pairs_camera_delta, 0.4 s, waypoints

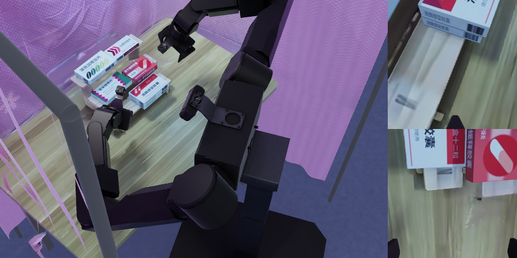R -79 -278 1747, -33 48 81, -72 -68 11, 81. L -242 -43 1681, 21 -6 98, 95 26 -19, 0. Base. Camera 1423, 0 -60 -80

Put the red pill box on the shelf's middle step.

done
